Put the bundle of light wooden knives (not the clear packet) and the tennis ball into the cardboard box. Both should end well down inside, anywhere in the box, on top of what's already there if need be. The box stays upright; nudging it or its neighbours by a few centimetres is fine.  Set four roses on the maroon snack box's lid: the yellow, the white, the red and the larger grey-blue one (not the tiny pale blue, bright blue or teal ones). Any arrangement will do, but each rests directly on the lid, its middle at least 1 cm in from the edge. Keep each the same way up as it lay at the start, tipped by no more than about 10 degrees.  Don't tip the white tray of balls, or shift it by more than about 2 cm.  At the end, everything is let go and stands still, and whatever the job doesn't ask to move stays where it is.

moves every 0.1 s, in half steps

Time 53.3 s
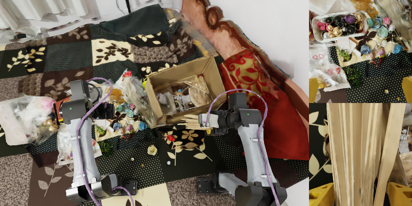C558 R559689342458585531500466594056 L438670346500588548600499502093

R446432641511486485490
R454452645501492487490
R465482655493496488490
R471508655489500489490
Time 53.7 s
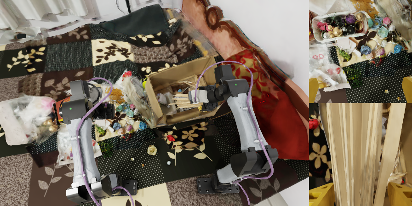C558 R550679368460586531490462592056 L438670346500588548600499502093

R480548655492496490490
R483576652496492491490
R492618638500490496490
R502644631505490502490
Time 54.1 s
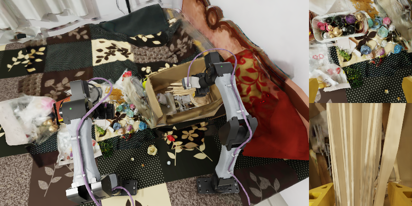C558 R547691390461588526487467593056 L438670346500588548600499502093

R504650609508490503490
R507648595508492503490
R499634572505494502490
R491618556503494503490
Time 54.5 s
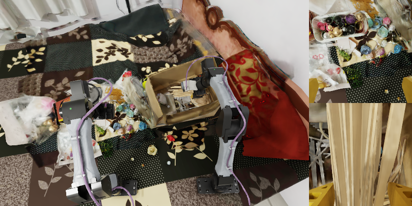C558 R550712400461589525486468594056 L438670346500588548600499502093

R482604546504494498490
R476600542504494494490
R471598536502498495490
R470600532500502496490
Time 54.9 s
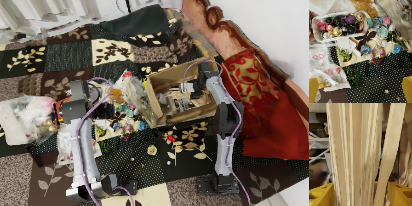C558 R548723405462589525484467593056 L438670346500588548600499502093

R473590524
R478580520497504497490
R487564512
R493554505495502498490
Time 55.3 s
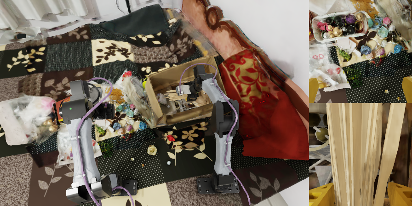C558 R545729407462589524484468593056 L438670346500588548600499502093

R497522503499502498490
R500498504502500499490
R500498504
R500500504
R497500503
R495498504
R495498504
R495498504
R496498506
R496498506
R498498505
R498500505
R498500505
R497500503
R497500503
R497500503500500500514
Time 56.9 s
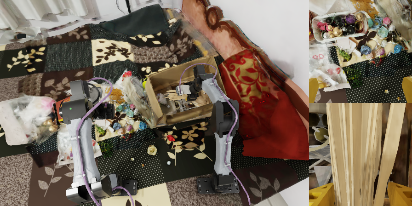C558 R545729407462589525484468593056 L438670346500588548600499502093

R499500503500500500514
R500500504502500499513
R497502503
R497502503
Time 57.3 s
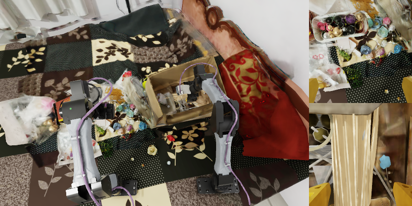C558 R545729407462589525484467593069 L438670346500588548600499502093

R498504501
R510462492502500504500
R520420481504498505500
R541384472503514501500
R561356469503528497500
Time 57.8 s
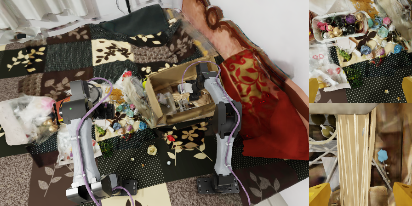C558 R548720405462589526487467593069 L438670346500588548600499502093

R569336469503554497500
R575338467501574497500
R581344460501590502500
R588350455502600506500
